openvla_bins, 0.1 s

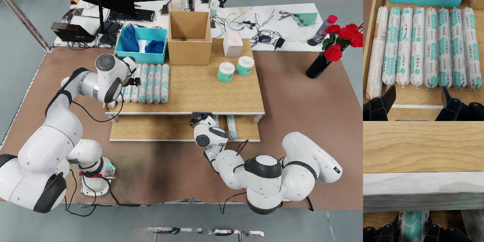R 123 -14 1339, 5 -33 94, 100 5 -4, 40. L -272 -190 1070, 0 5 100, 100 0 0, 71. Camera 1223, -1 -45 -89

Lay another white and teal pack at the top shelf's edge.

127 137 121 128 128 128 2 128 128 128 128 128 128 203
